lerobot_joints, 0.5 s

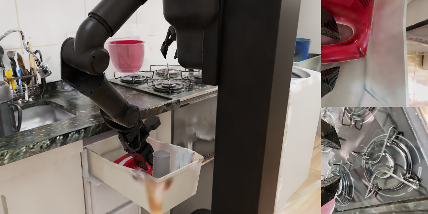R joints -20 -75 39 -144 55 -4 82, 362 -252 412, 45 -12 -88, 36 93 6, 52. L joints -7 52 -80 -97 3 18 -6, 92 132 28, 7 -47 -88, -100 -9 -2, 54. Camera -718 893 668, 67 -67 -31, -71 -71 0
{"right_j1.pos": -20.3, "right_j2.pos": -74.6, "right_j3.pos": 38.8, "right_j4.pos": -144.3, "right_j5.pos": 54.7, "right_j6.pos": -4.0, "right_j7.pos": 82.1, "right_grip.pos": 55, "left_j1.pos": -6.5, "left_j2.pos": 52.4, "left_j3.pos": -80.2, "left_j4.pos": -97.1, "left_j5.pos": 3.4, "left_j6.pos": 17.7, "left_j7.pos": -5.9, "left_grip.pos": 57}

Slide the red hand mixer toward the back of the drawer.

{"right_j1.pos": -20.3, "right_j2.pos": -74.6, "right_j3.pos": 38.8, "right_j4.pos": -144.3, "right_j5.pos": 54.7, "right_j6.pos": -4.0, "right_j7.pos": 82.1, "right_grip.pos": 55, "left_j1.pos": -5.7, "left_j2.pos": 52.1, "left_j3.pos": -80.3, "left_j4.pos": -96.7, "left_j5.pos": -4.0, "left_j6.pos": 17.3, "left_j7.pos": 5.0, "left_grip.pos": 58}
